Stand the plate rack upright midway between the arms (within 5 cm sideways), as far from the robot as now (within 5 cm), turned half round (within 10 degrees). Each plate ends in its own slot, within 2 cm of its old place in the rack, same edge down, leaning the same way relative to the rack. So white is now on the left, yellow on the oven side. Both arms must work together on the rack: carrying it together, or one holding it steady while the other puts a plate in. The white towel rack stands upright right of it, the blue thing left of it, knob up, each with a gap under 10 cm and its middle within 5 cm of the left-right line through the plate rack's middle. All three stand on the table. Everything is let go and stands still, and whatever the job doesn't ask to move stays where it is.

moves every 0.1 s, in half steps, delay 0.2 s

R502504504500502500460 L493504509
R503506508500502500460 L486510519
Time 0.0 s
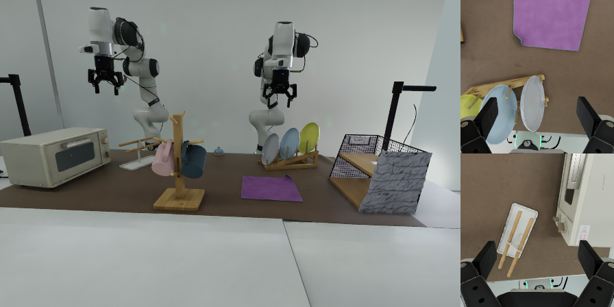C516 R360510521494600505401493509088e363470632 L557521514500600504400500499088e565467631

R507514517500504500460 L471520538
R510520525500506498470 L457528558
R513522533498508498487 L446530575
R515522539496510498493 L441532587
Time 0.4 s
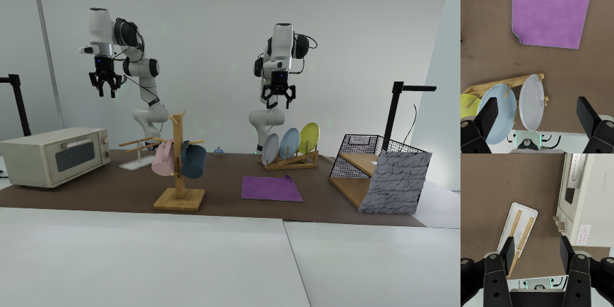C516 R360512522493600506401493509047e363470633 L554524517501600505400501500088e565467633

R518520543496512498500 L445530591494496502500
R520522549494512496500 L447532593494496502500
R522524552494512496500 L447534593494496502500
R522528554494512496500 L445536591494496502500
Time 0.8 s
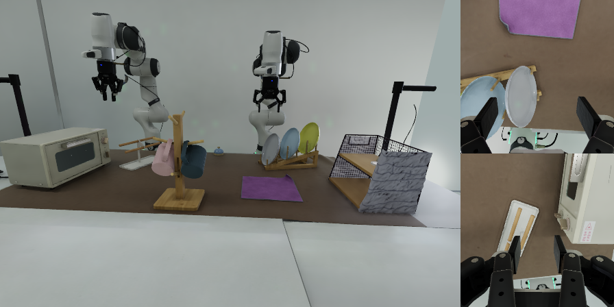C516 R362516526494600506401493513040e363468638 L545530528501600505400501500088e564465643

R518520547496510496500 L459526570
R520524549496512496500 L461526569
R520528549494514496500 L458528572
R522534552494514496500 L450532578
